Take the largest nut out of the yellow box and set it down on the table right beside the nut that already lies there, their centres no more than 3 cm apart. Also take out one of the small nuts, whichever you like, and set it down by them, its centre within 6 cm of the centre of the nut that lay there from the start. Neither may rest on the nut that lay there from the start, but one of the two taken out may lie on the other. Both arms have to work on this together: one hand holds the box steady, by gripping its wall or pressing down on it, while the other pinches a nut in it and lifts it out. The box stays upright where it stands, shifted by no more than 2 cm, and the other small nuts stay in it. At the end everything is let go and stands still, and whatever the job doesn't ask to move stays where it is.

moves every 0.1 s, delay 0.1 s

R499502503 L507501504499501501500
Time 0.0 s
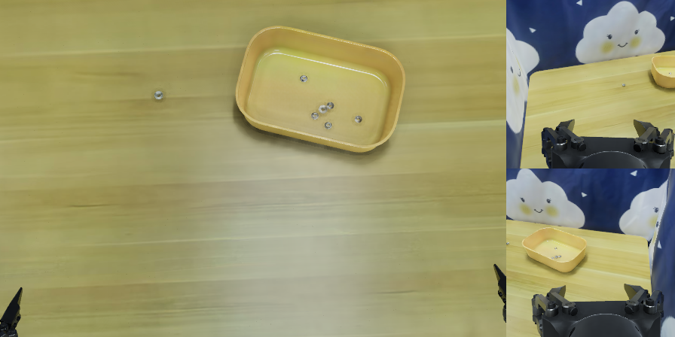C576 R585751288476558578595498531090e608685139 L422752281519558579597500476089e427709137

R498503507 L513502508498503501500
R496505512500501501494 L525502515498505502493
R494506516501502501494 L529504519497506503493e462504524
R494504514 L529502516497506502494e457497524
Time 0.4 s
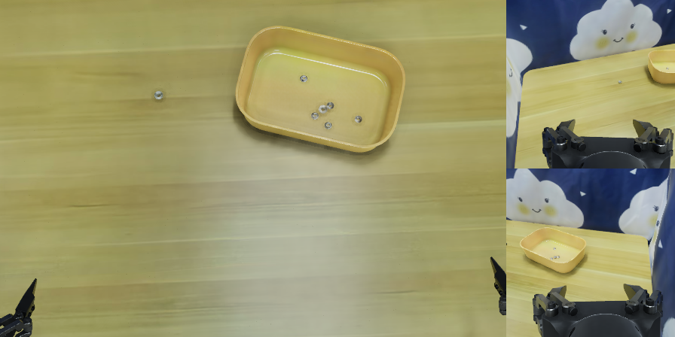C576 R585753291477558578596499529087e610688142 L428754285520562576596501473086e420711141

R493505515501501501494e516509515 L528504515497507503491
R493507518501502501494e519511519 L531505517496507503492
R490508520501501501500 L533506517495507503495e422462562
R493505514 L522505509497505502500
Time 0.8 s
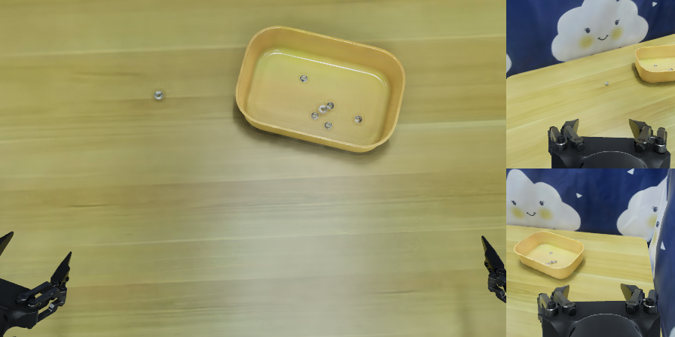C576 R582756297478557579596500526080e614693148 L439755293524566571594503466077e395703156

R493505515501501501494 L521505510497506503493
R493508519500502501494e515514522 L526507516496506503493e463481565
R491508523501502502495e518515527 L529506519496507504495
R493505516 L519505511497504503500
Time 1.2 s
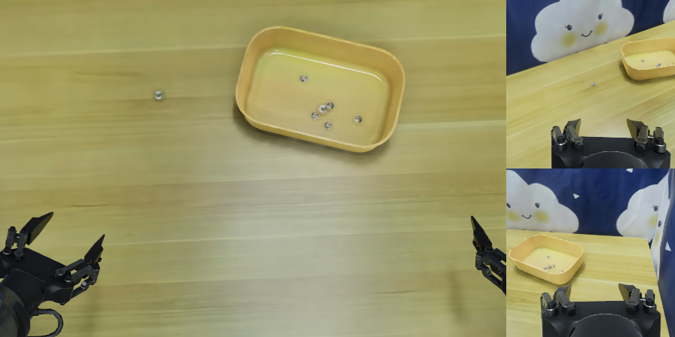C576 R580759304480556580597501524074e618700155 L449757299527571565591504458071e378695178

R493505516501501501493 L519504513498504502492e487489548
R493507520501502501494 L526506516496506503492e490489562
R490509523e511516528 L527506520496507504494
R493505516500501501500e513506522 L518504514498505503500
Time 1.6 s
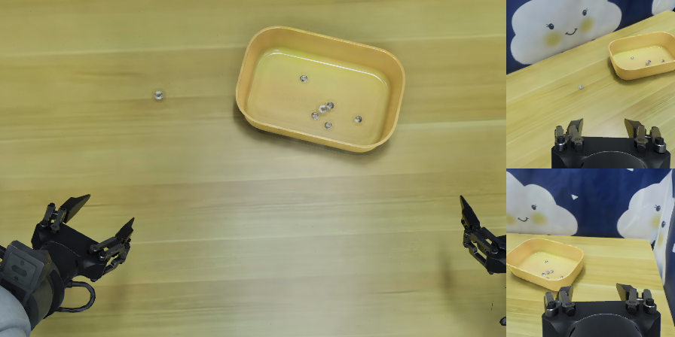C576 R577762310481555581598502521068e621706162 L459759304530574560588504452064e372692201

R494504516501501501493 L518504516498505504493e501488550
R493507520501502501493 L525506518496505504493
R492509523501502501495 L530505522496507504495e511484568
R493504516e506508519 L519503516498505503500
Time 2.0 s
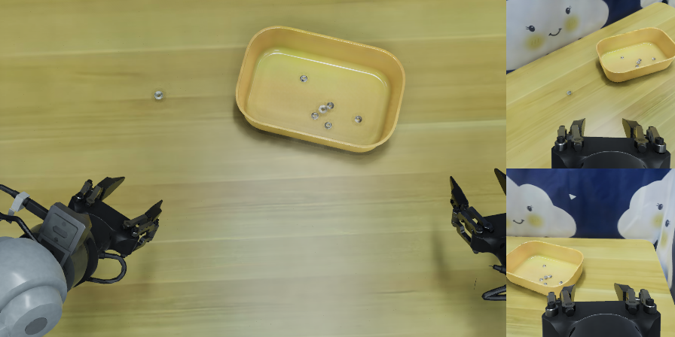C576 R575765316482555582598503519062e623710170 L467761310531578555584504447058e372689219

R494505516501502501494e506507519 L516504516498504503492
R493507519501502501494 L524507516496505503492
R491508523 L529505522497506504495
R495504516 L516503516498503503500
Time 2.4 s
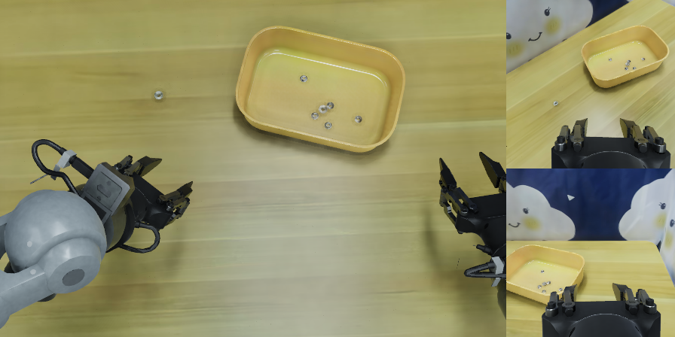C576 R571768324483554583598505517056e623716179 L479763317532582547579504439050e378683242

R495505516501502501493 L516504515498504503493e517483534
R494508519501503501493 L523506517497505504493e525478542
R491509522501503502495 L528505522497506504495
R494505516 L516504516498504502500
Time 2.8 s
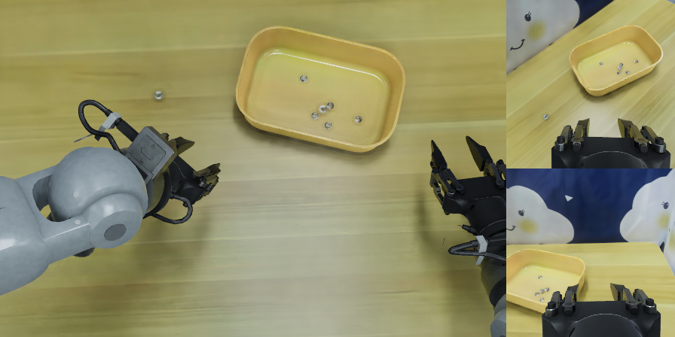C576 R569771331485553584599506514049e620723184 L489765323532585541574504433044e387677258

R494505516500502501494 L515504516498503502492e523483526
R493508520500502501494e479523513 L523506517496505504492e533476535
R491508523501502502500e473526514 L529504523497506504494
R493505515501502502500 L514504517498503503500
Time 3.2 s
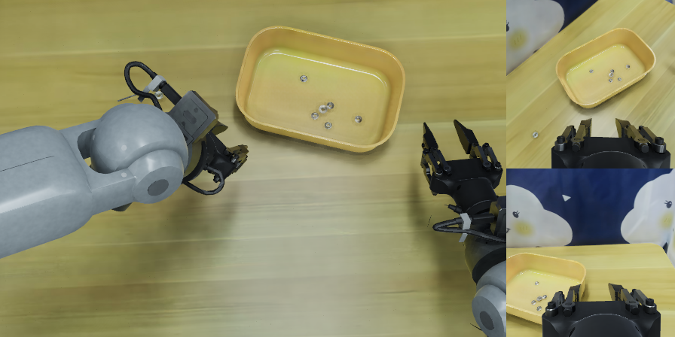C576 R567774337486552584599506512044e615729189 L497766328532588535569503428038e396671270

R492505515501502502493 L515506515498503503493e529482520
R492508519501502502493 L522509517497504503493e539480525
R491509523501503502495e472521516 L528508523497505503495
R494505516e474518509 L514506518498503503500
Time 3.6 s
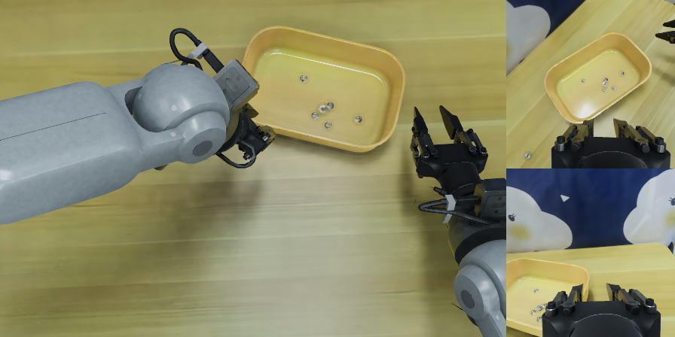C576 R564777344488551585599508509037e607735194 L508769335531591528564502423031e412664282

R492504515500502502494 L514508517499502503494e533486514
R494506518501502502495 L520514517497504503494e543488516
R492507520501502502500 L525515520498505503500
R493506513e474513508 L512510518499502502500
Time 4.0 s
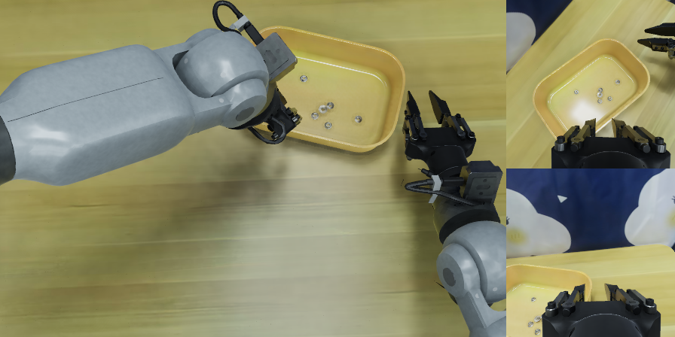C576 R561780351489550586599510507032e599741199 L517774341530593522558500419026e426661288

R494503511e472513504 L508514511
R495504510500502502500 L507517510499500502500e529495506
R496503510 L510517506e532493506
R497502508501502501500 L505511510501502502500
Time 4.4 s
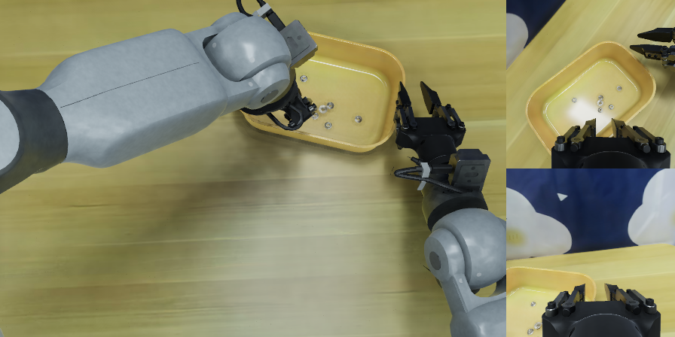C576 R559782355490550586599510505032e591745201 L522780345529594519557499418025e437662291

R497502506e485505503 L502510508
R497502504e486505501 L503508504
R498501504500500501494 L503507502e511498501
R499500504500500501494 L502506502e511497501
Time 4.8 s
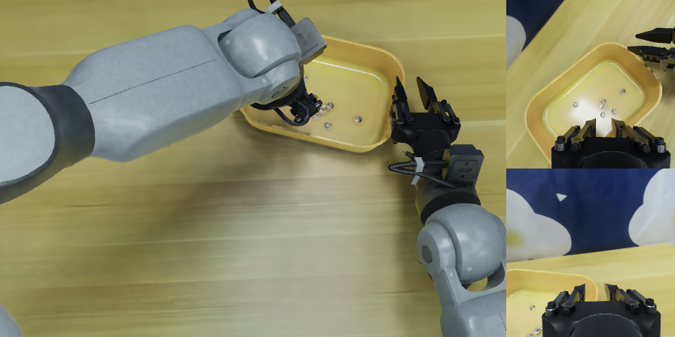C576 R558783357491549586599511504031e588746202 L523783347528594519556500417025e443662292

R499500504 L500505503
R498500504 L500505503
R498501503e490503502 L501506501
R497501503e489503502 L502507500
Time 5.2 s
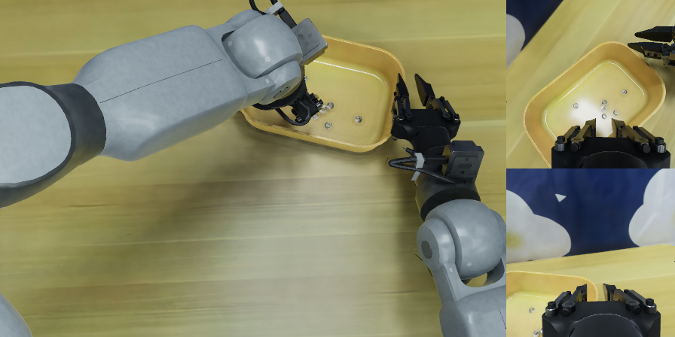C576 R558783358491549586599511504026e587746203 L524785348528594519556500417025e446662292

R498501502 L502504501
R499500502 L501502501
hold
hold
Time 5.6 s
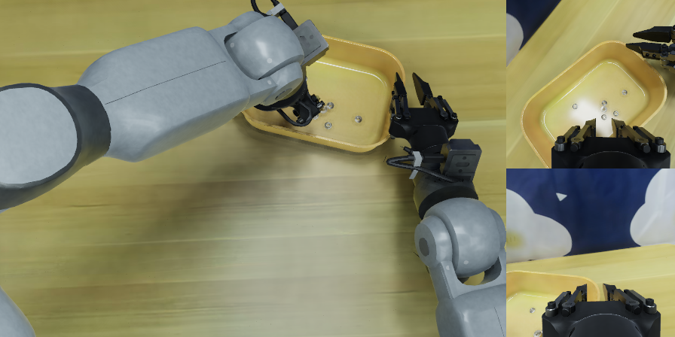C576 R558783359491549586599511504026e585747203 L524786349528594519556500417025e447663293

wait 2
R499504503 L502507500
R499509506 L504514501
R499512508 L505520501
R499511507500501500500 L505519503
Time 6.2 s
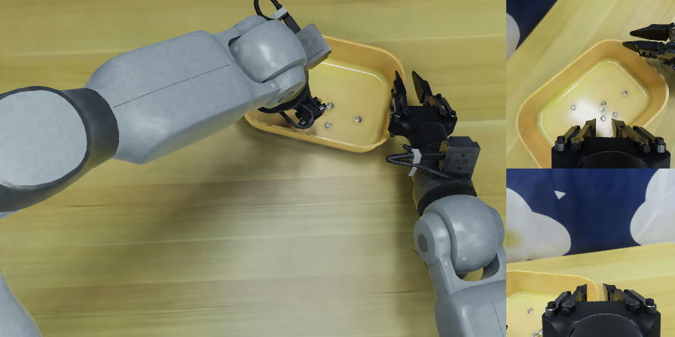C576 R558786360491549586599511504026e584747205 L525790349528594519556500417025e448666293

R499509506e491503505 L504516503
R498507505 L503512503
R499506505 L502510503
R500503503 L501506502
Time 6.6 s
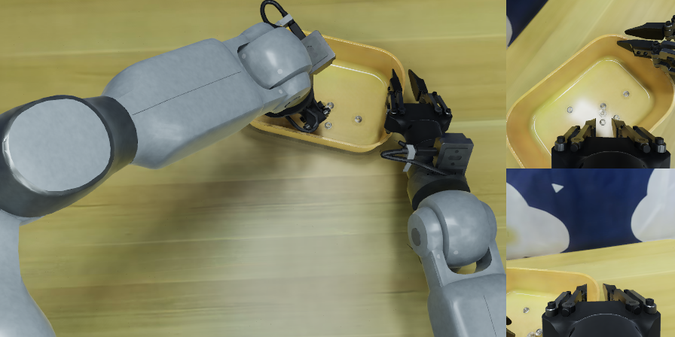C576 R557789362492550586599511503026e582748206 L527796350528594519556500417025e452671292

R499502502 L501504501
R499502503 L501505501
R499503503 L502506501
R499503503e493502501 L501506501
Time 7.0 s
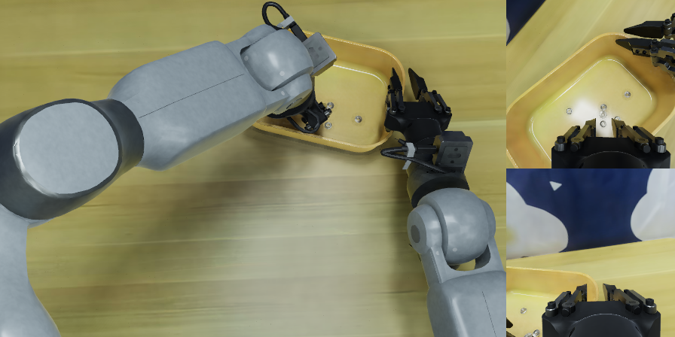C576 R558791363492550586599511503026e581748207 L528798350528594519556500417025e453673292

R498504502e492502501 L502505501
R499504502 L502505501
R500502502500500500495 L502502500
R500499502500500500495
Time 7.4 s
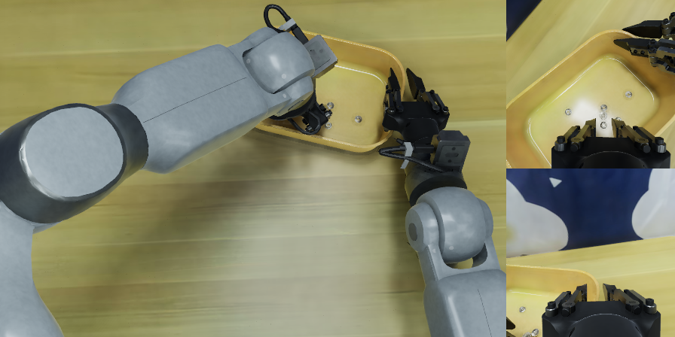C576 R557792364492550586599511503026e579749208 L528801350528594520556500417025e454676292

R500499501501500500495
R500499500500500500495
R499501499500500500495
R500500500500500500495
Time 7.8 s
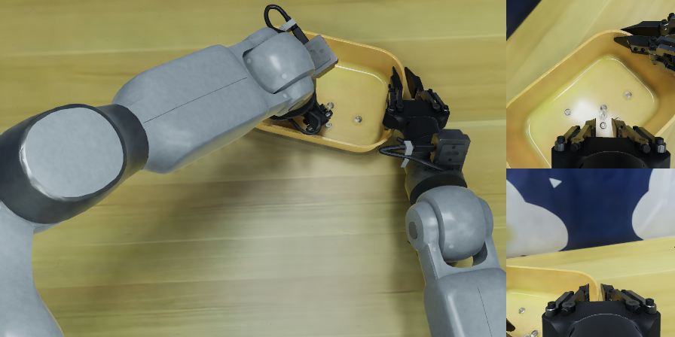C576 R557792364492550586599511503019e579749208 L528801350528594519556500417025e454676292

R500500500500500500495
R500501499500500500495
R500500499500500500495
R500500499500500500495
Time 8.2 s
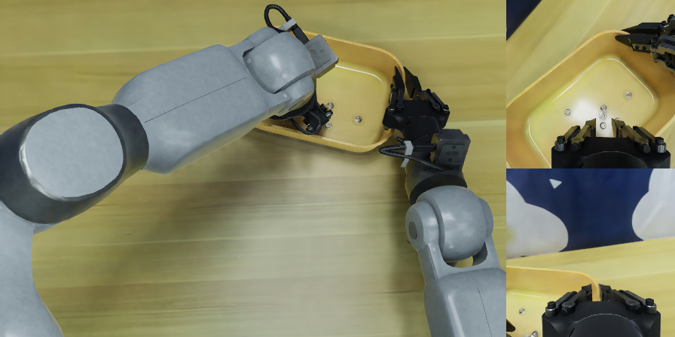C576 R557792365492549587599511503013e579749208 L528801350528594519556500417025e454676292

R500500500500500500495
R500501500500500500495
R500500500500500500495
R500500500500500500495
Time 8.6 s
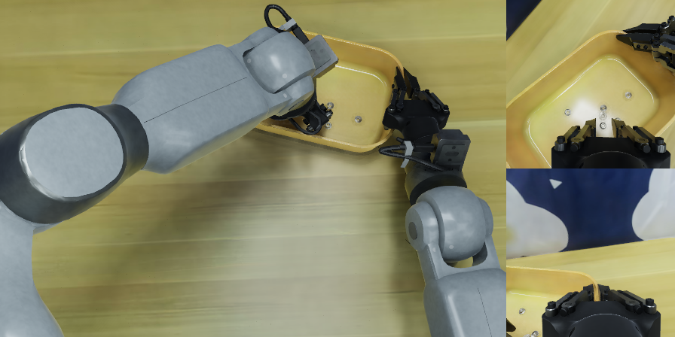C576 R557792364492549587599511503009e579749208 L528801350528594519556500417025e454676292

R500500500500500500508
hold
hold
hold
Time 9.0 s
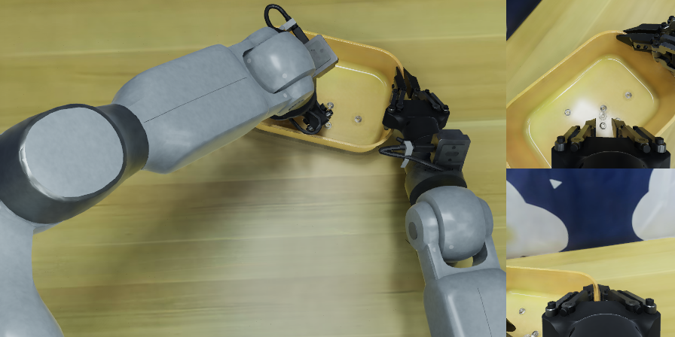C576 R557792364492549587599511503009e579749208 L528801350528594519556500417025e454677292

L501505501
L502510502
L502513502
L502512502
L502509502
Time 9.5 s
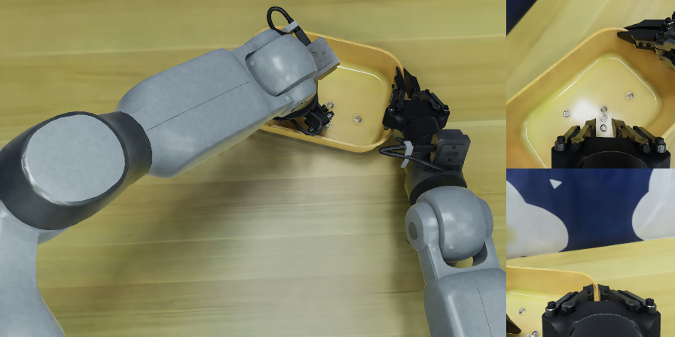C576 R557792364492549587599511503009e579749208 L529804351528594520556501417025e454681291

L501507501
L501504501
L500503501
L500503500
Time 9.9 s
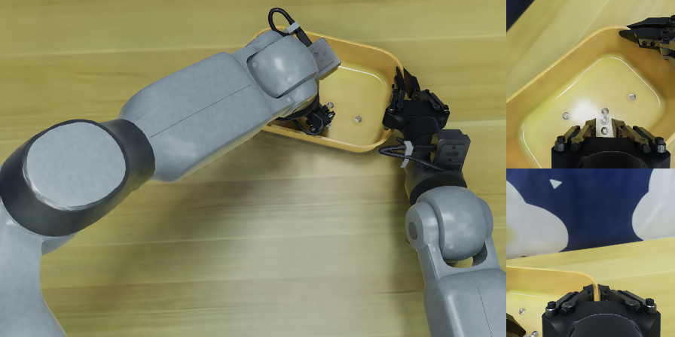C576 R557792364492549587599511503009e579749208 L530806352528594520556501417025e454685290

L499503499
L499503498499500500475
L499503498499500500475
L498502500500500501485
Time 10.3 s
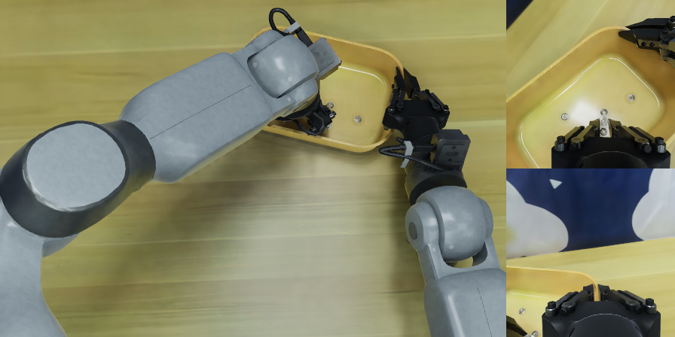C576 R557792364492549587599511503009e579749208 L530806352529594519556500417014e454686290

L498501500500500501489
L499501500500500500489
L499501500500500500489
L499495500
L499489500
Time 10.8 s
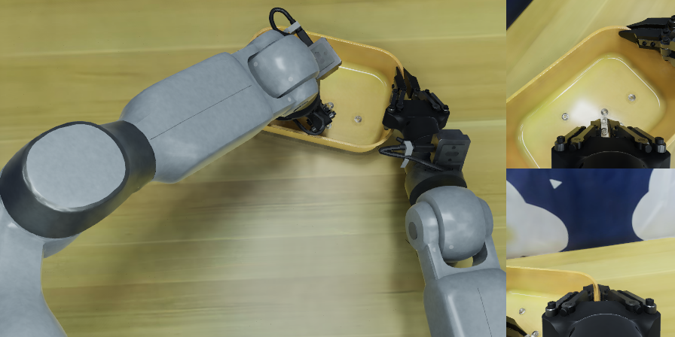C576 R557792364492549587599511503009e579749208 L530806352528594519556500417012e454686290

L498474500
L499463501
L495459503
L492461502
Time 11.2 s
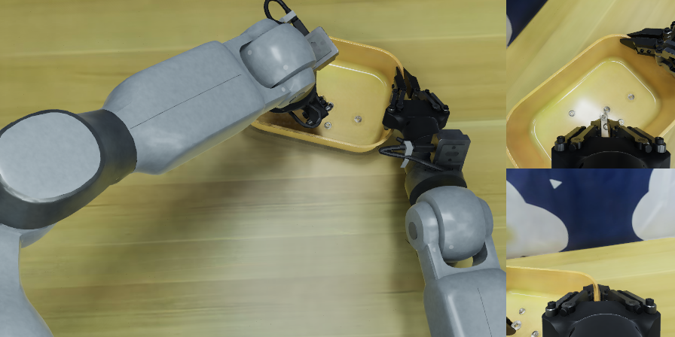C576 R557792364492549587599511503009e579749208 L528799352527594519557500418012e450681291

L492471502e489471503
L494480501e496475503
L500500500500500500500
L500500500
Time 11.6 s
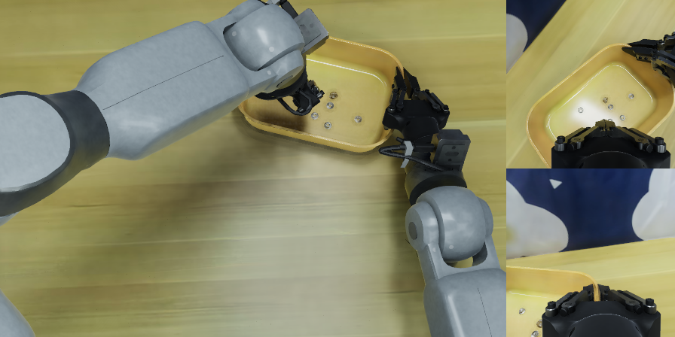C576 R557792364492549587599511503009e579749208 L524788353528594519557500418000e445671292

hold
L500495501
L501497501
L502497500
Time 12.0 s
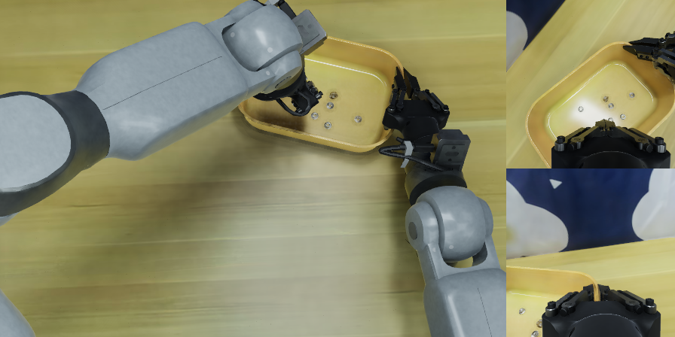C576 R557792364492549587599511503009e579749208 L524788352528594519557500418000e445671292

L502497500
L503500502501503499517
L504503503501505498517
L506510505502507496514
L510515505503510495500
L509518505503512495500e511512499
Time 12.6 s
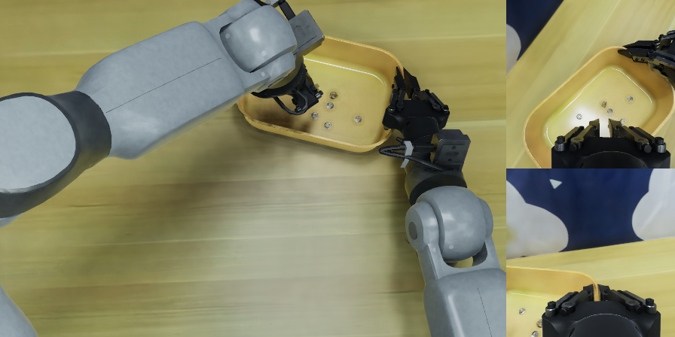C576 R557792364492549587599511503009e579749208 L526790354534592518549499413016e446672292

L509516506502511495500
L505514507502509496500
L504511506502507497500
L504509504502506497500
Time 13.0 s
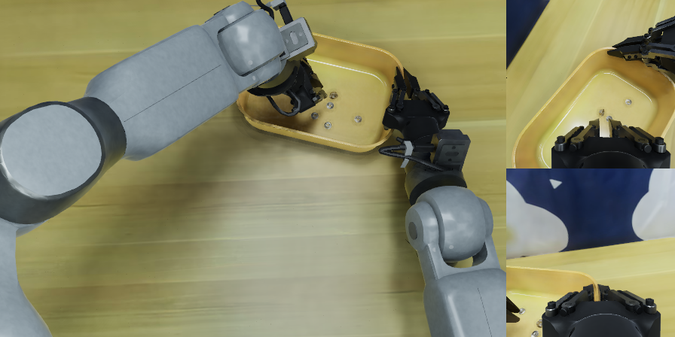C576 R557792364492549587599511503009e579749208 L530796355543589515535499406016e450677291

L505507503502505497500e500516497
L503506503501504498500e499517496
L504504502500502498500
L502502504
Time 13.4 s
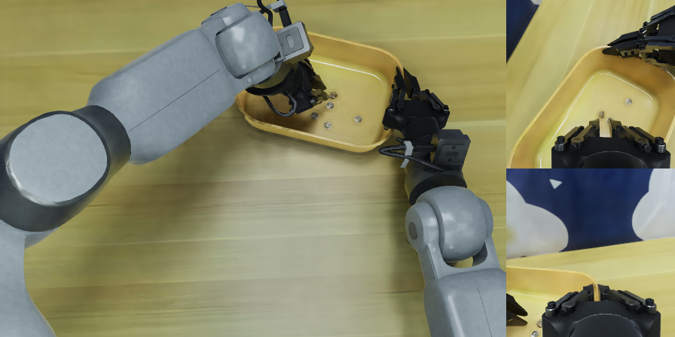C576 R557792364492549587599511503009e579749208 L531799356547587514528500404016e451682290

L505502502501503498500
L506503501501504498500
L502505502501503499500e500513496
L502502501e498511497
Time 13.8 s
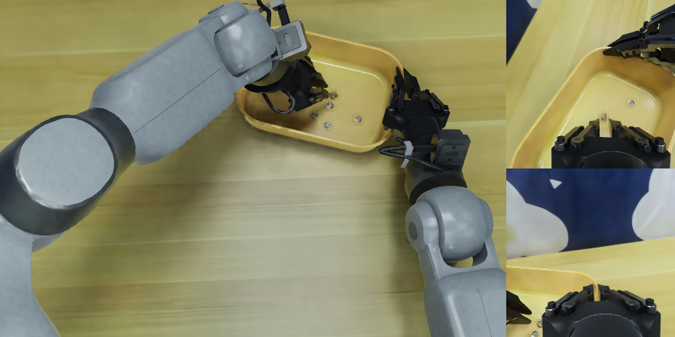C576 R557792364492549587599511503009e579749208 L532801357549586513524501403016e452685290

L502500500
hold
hold
hold
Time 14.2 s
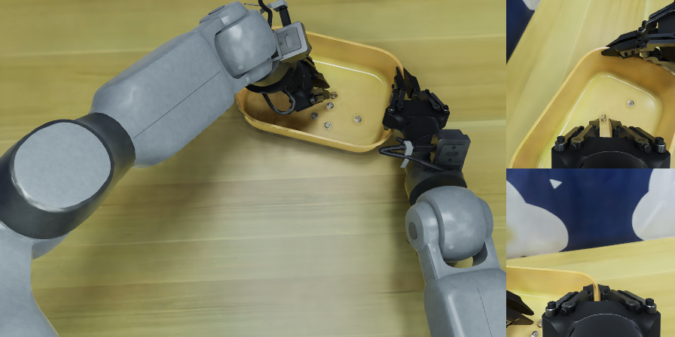C576 R557792364492549587599511503009e579749208 L533801357550586513524501403016e451687289

L502504501
L503508502
L505506500
L504505500
L503505501e503511496
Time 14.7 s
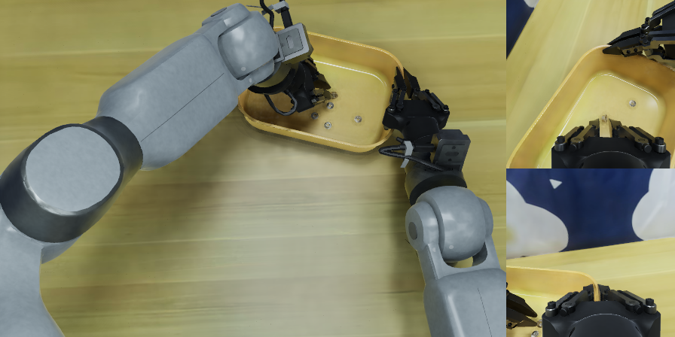C576 R557792364492549587599511503009e579749208 L533803358550586513524501403016e453690289

L504506500e503514495
L505503500
L504502501
L505503500
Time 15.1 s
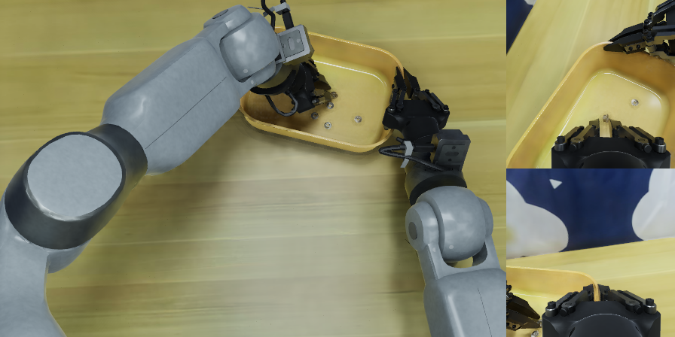C576 R557792364492549587599511503009e579749208 L533805358549586513524501403016e454694287

L506502499
L505501499
L504500499
L503500499
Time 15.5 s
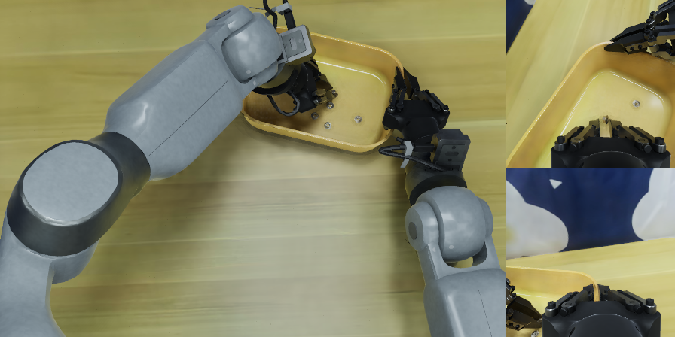C576 R557792364492549587599511503009e579749208 L534806358549586513524501403016e454697286

L503500498
L503500498
L502500499
hold
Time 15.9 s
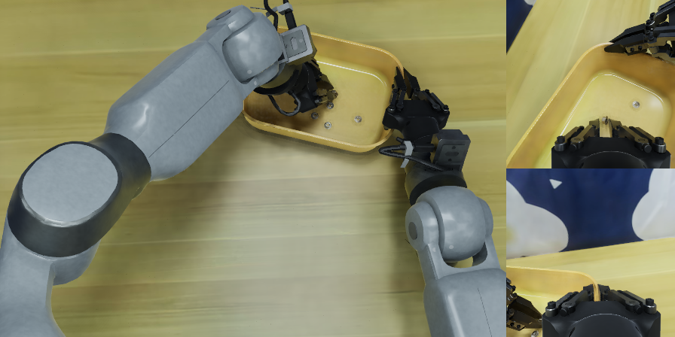C576 R557792364492549587599511503009e579749208 L535806358550586513524501403016e454698286

hold
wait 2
L500501500
hold
L500501500500500500484
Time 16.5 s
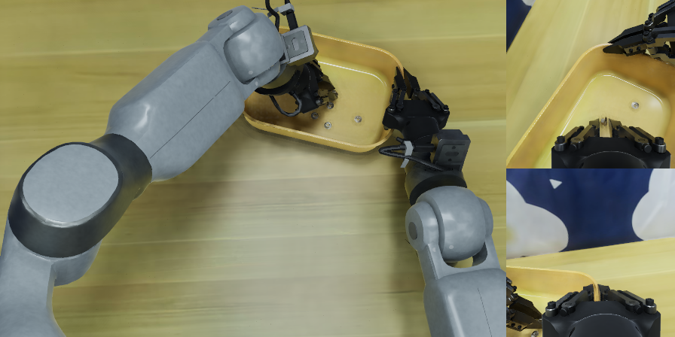C576 R557792364492549587599511503009e579749208 L535806358550586513524501403016e455698285

L499501500500500500484
L500501500499500500491
L499501500500500500492
L500500500500499499492e500499501
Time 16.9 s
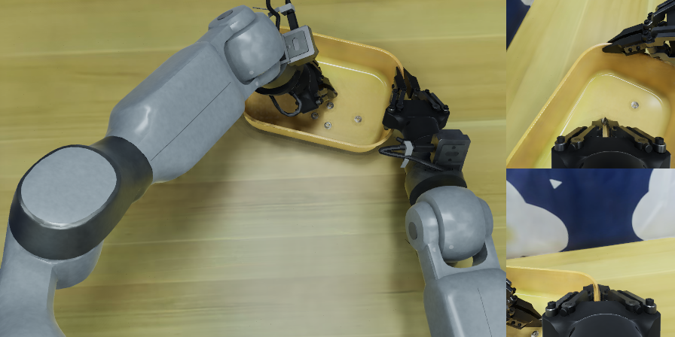C576 R557792364492549587599511503009e579749208 L535806358550586513523501403009e455699285

Le500497501
L498501500
hold
hold
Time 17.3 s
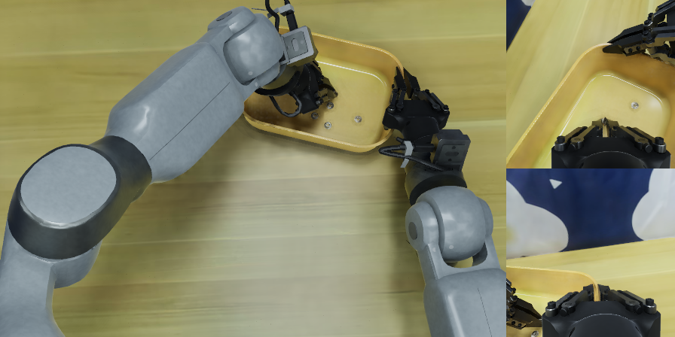C576 R557792364492549587599511503009e579749208 L535806358550586513524501403009e454699285

hold
hold
hold
hold
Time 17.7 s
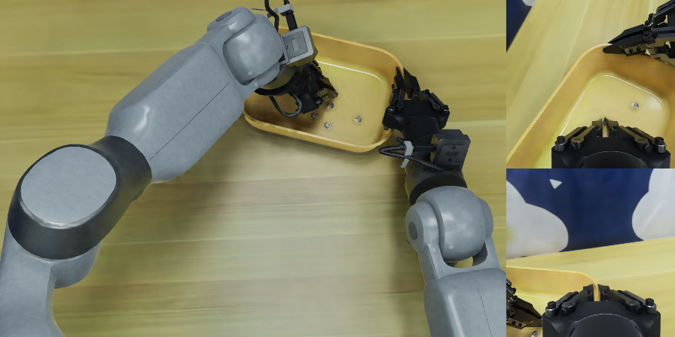C576 R557792364492549587599511503009e579749208 L535806358550586513524501403009e454699285

L498494500
L497487500
L495473501
L495462501
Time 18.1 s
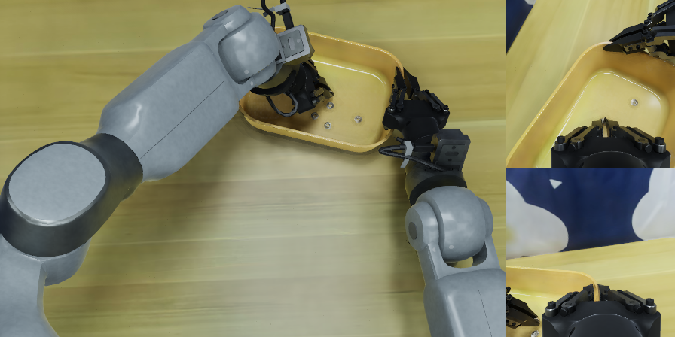C576 R557792364492549587599511503009e579749208 L533804358549586513524501403009e450697286

L491459502
L488460500
L490470500
L495478500e486493500
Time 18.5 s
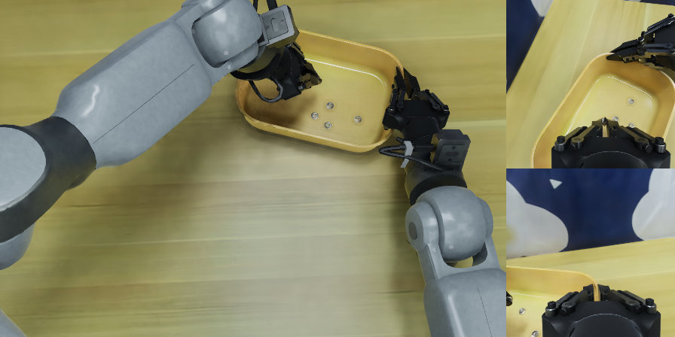C576 R557792364492549587599511503009e579749208 L528792358549586513525501403009e440689287

L501488498e494499499
L503493500
L503497499
L503497499
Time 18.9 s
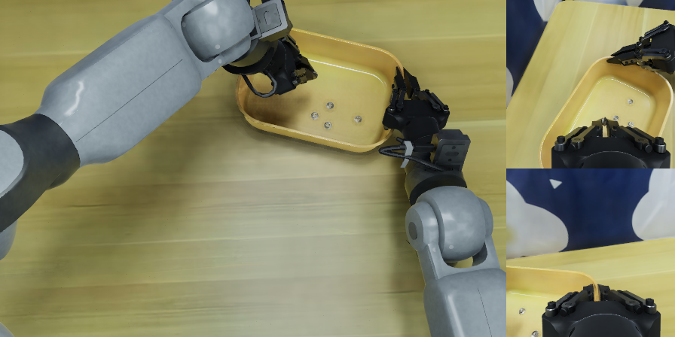C576 R557792364492549587599511503009e579749208 L526787358550586513524501403009e436688287

L503497500
L502497500
L501498500
hold
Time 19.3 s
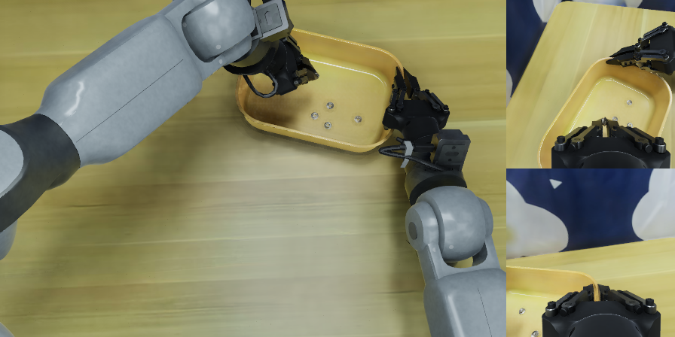C576 R557792364492549587599511503009e579749208 L526786358550586513524501403009e436688287

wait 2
L493499501
L486500501
L474500501
L468501500
